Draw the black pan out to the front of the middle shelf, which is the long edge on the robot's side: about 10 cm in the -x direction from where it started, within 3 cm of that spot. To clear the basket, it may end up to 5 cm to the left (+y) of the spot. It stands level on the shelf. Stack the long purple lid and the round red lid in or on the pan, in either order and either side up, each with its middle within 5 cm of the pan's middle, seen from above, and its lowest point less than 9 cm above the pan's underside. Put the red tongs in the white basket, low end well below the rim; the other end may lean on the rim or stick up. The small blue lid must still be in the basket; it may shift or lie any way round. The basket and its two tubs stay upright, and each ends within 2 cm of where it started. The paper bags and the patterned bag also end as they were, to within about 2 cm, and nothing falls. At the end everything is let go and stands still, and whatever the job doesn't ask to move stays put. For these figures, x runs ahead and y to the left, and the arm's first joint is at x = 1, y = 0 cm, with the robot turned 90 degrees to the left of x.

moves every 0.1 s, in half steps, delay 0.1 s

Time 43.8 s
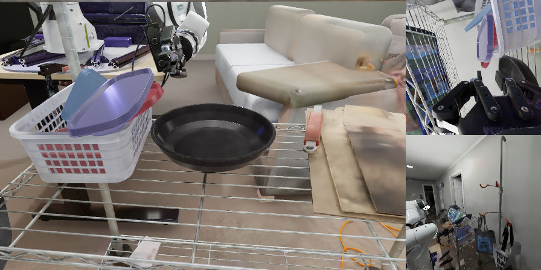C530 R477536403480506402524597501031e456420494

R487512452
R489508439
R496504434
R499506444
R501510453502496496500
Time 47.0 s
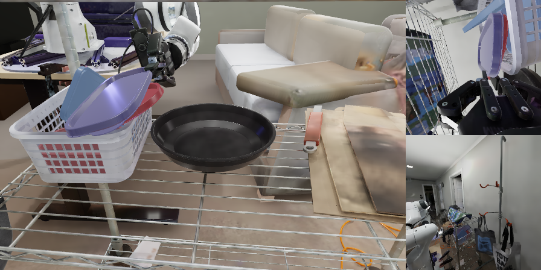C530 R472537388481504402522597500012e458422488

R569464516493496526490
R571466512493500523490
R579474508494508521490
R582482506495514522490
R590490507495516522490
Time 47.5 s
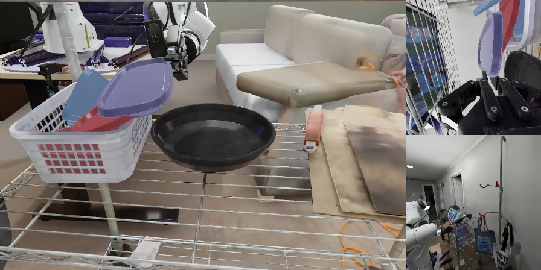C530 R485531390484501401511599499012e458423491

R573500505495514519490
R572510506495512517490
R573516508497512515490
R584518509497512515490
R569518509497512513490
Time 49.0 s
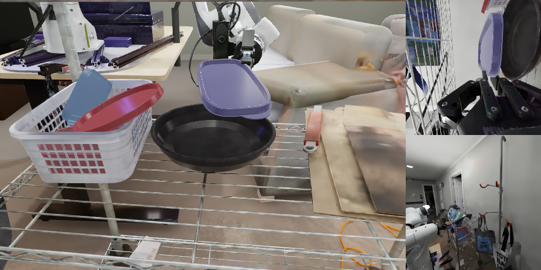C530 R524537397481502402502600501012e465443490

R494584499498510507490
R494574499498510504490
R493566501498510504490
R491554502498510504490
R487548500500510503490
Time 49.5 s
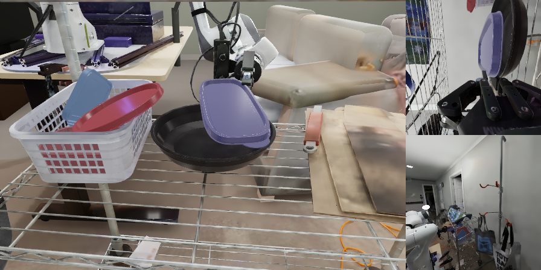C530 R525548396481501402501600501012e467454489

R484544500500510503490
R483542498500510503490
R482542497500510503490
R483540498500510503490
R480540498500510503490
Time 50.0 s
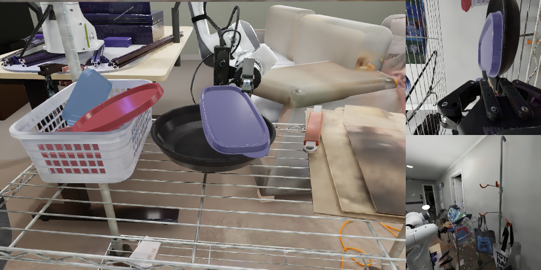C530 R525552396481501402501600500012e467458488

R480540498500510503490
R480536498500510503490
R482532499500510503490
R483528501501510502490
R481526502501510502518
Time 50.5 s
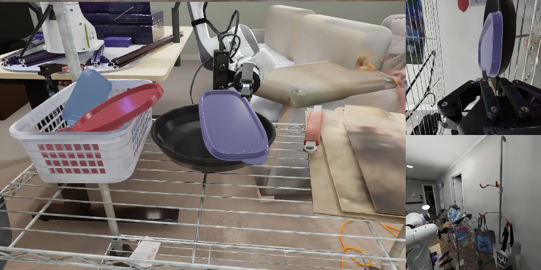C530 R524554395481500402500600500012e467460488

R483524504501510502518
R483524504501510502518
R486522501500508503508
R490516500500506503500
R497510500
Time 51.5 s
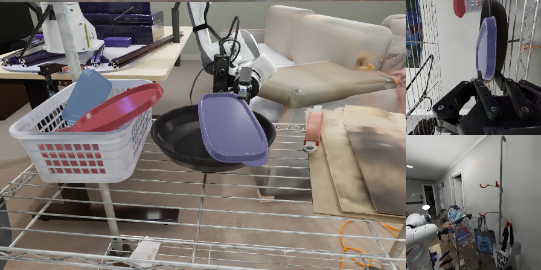C530 R523558395477500403500600500030e467464486

hold
hold
hold
hold
hold
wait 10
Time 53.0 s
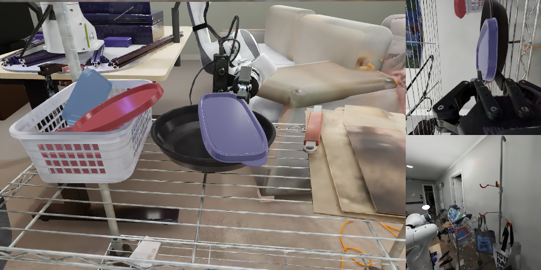C530 R522557395476500403499600500030e467463486

hold
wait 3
R512500524
R519498549
R529496574
R533494589
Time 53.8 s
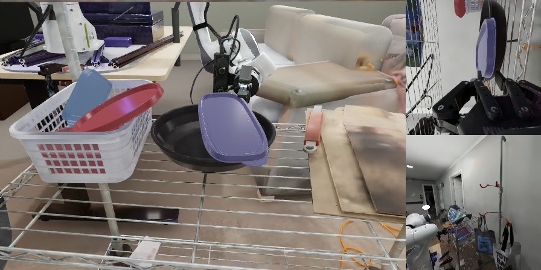C530 R523557399478501403499600501030e467463488

R527494571
R517462553499502496500
R509430536498504491500
R488396517499506483508
R465372505500506474508
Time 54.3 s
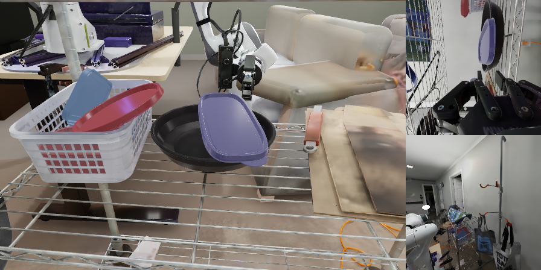C530 R528552411479501402502600500031e467459493

R433394487500504474505
R411422472500502474500
R399454461500500477500
R401480454501496479500
R404492452501494482500
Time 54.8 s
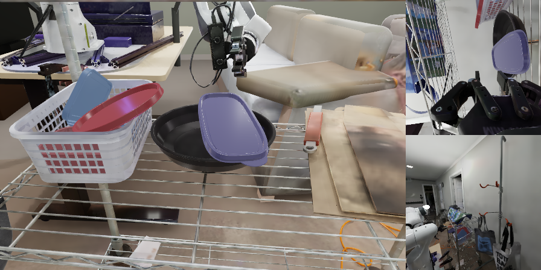C530 R517536409474503403517599499037e464439494

R409496451501494482500
R437496464501494486500
R441496463501496486500
R440496461502496483500
R432496454502496480500
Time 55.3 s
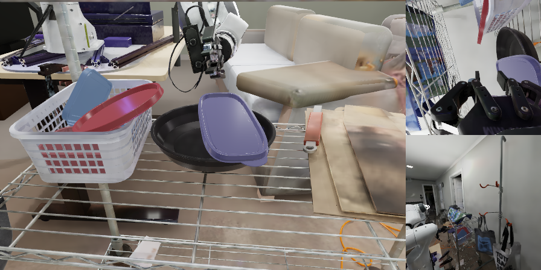C530 R501535402475504403524597498037e461430492

R450498461502496483500
R446498459503496485500
R445500457502496483500
R442500454502496483500
R449500456503496485500
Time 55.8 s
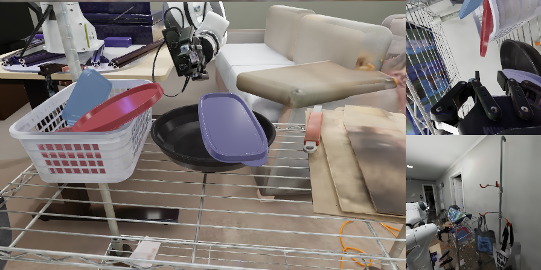C530 R488535396475505403532595497037e459425491

R465504456503496487500
R479506458502496490500
R490508459504496492500
R495510463502496493500
R501510466502498493500
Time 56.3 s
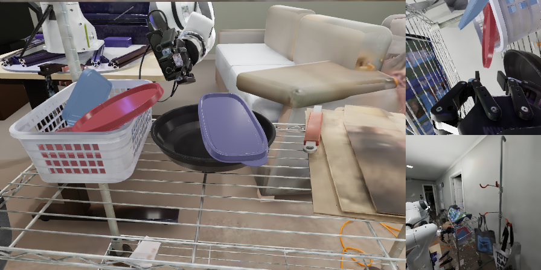C530 R480536390476506403536593497037e458423488

R502510468502498493500
R503510469502496493500
R505510468501496494500
R502510468501496494500
R506510472
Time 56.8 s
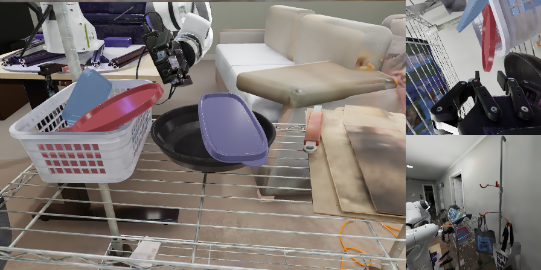C530 R478537387476507403538593498037e458423487

R510510477
R512508480
R513508481
R513508481
R512506483
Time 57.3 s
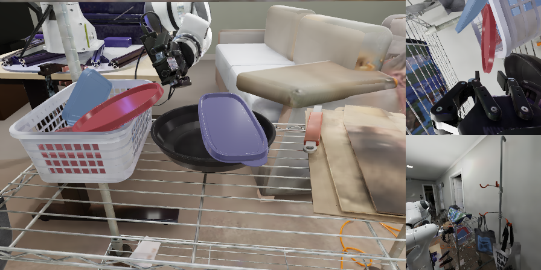C530 R478537386476508403539592498037e458423486

R508506488
R508506491
R507504497
R506502498
hold
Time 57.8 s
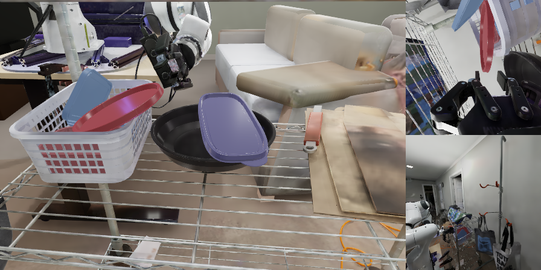C530 R479538384478508403540592499037e459424485

hold
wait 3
R497500497500502503500
R498500491499502506500
R495502478499502506500
R494502464501502507500
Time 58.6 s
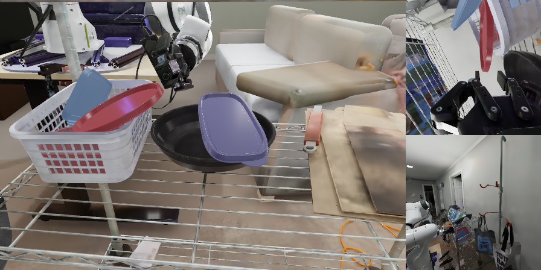C530 R479538383477508403540592498037e459425485

R492504455501500507500
R492504452502500506500
R493506457
R497504471
R500504477
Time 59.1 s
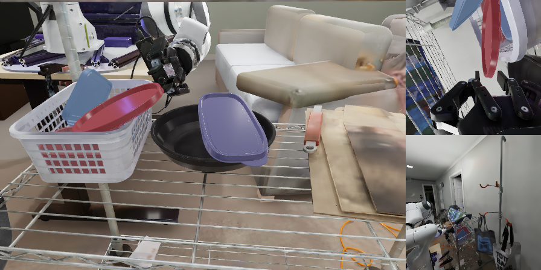C530 R477538375477507403539592497037e460426482

R502504483
R502504483
R501504482
R500504484
R500504484
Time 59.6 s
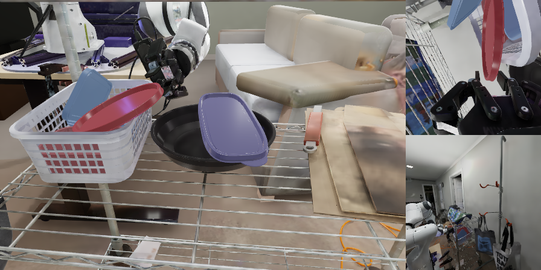C530 R476539372477507403538592498037e460427480

R499504483
R500502487
R501502492
R505502496
R504502499501498502463
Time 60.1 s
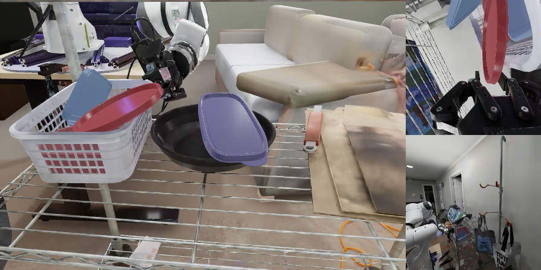C530 R476539370476507403538592498037e460428479

R504502499501498502463
R502502499500500503467
R502502499500500503477
R500500500500500503487
R500500500501500502488
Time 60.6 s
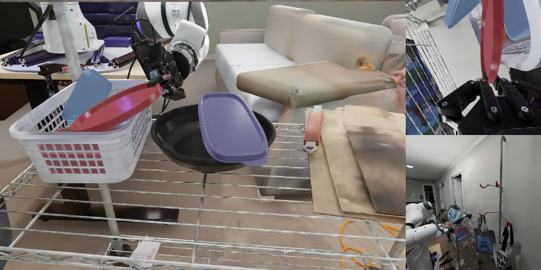C530 R476539369477507403538593498012e460428479

R500498500501500502488
R500498500501500502488
hold
hold
hold
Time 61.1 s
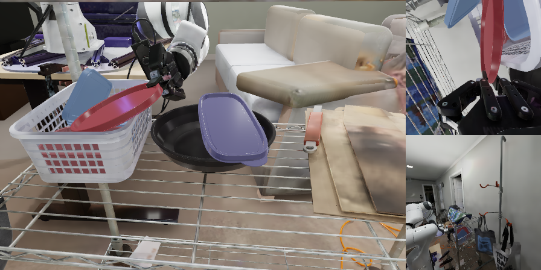C530 R476539369477507403537593498012e460428479

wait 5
R507494502501500504490
R512492506500500510490
R519488508501502514490
R522486511501502517490
R527486517502502519490
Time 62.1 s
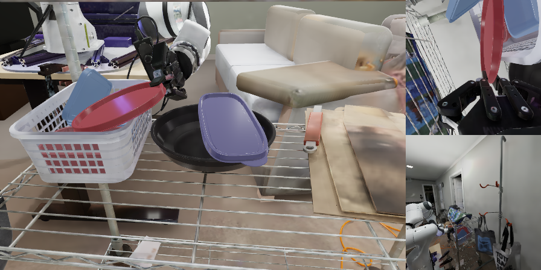C530 R478539369478507403532595500012e460428479

R532484523501502520490
R549482535502502524490
R564480544503502529490
R578478545501502527490
R584478540502502522490
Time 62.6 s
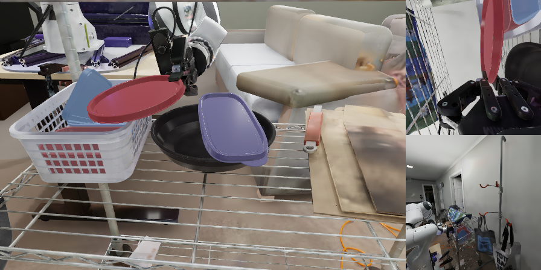C530 R488537372479508403518598505012e460428480

R565484532500502516490
R564488522499504508490
R568494517500504503490
R568498514
R575504514499506498490
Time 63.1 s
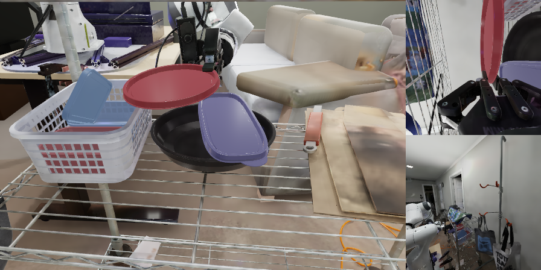C530 R504533376481511402511599509012e461429481

R580510510499506498490
R563512508499506498490
R560514508499506498490
R553516508499508498490
R544516510499508498490
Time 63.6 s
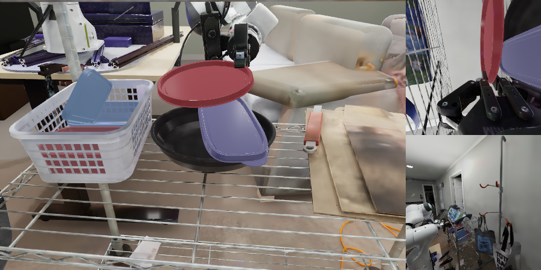C530 R518532376483513402512599511012e462432480

R535528508503508497490
R525538505505508496490
R515544503506508495490
R508540504505508496490
R502542506505506496490
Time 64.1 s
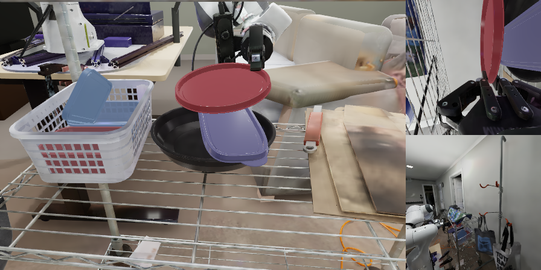C530 R525534376482516403515598514012e463436478

R501542507505506496490
R498544507507506497490
R498544507509506495490
R498544507508506494490
R498544507508506494490
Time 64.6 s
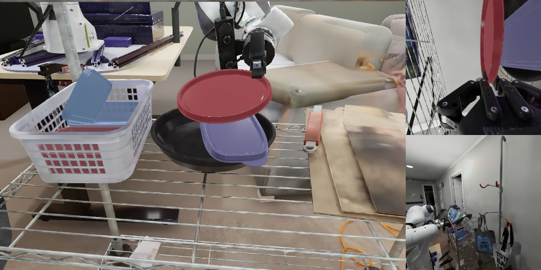C530 R526537375482519404517597516012e464438476

R496538508505506496490
R496534511505506496490
R496530511503504497539
R497528513503504497539
R496528511503504497537
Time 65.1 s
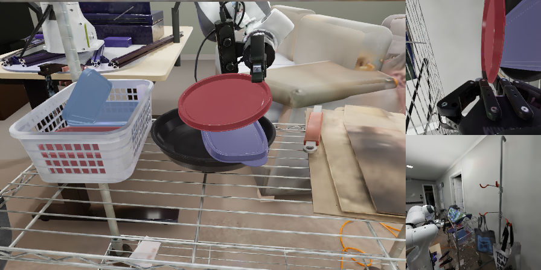C530 R526539375481521404518597518018e464439475

R496526511503504497528
R496524508500504497518
R497516505500504497509
R497508503
hold
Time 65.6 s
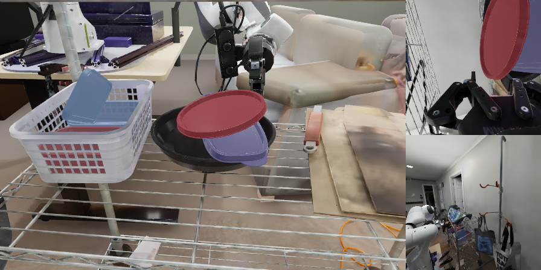C530 R526542376480523405518596520051e464440475

R497496500
R497494500
R498494501
R497494503
R497496503
